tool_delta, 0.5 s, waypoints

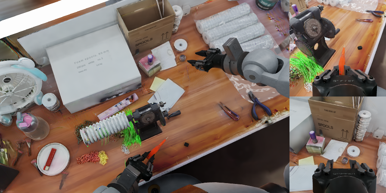R 183 912 495, -50 71 49, 70 0 72, 44. L 24 957 138, 41 71 57, 81 0 -59, 15. Camera 1018, 0 94 35, 100 0 0

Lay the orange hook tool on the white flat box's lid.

R500501500500500500501 L389425369518502482485
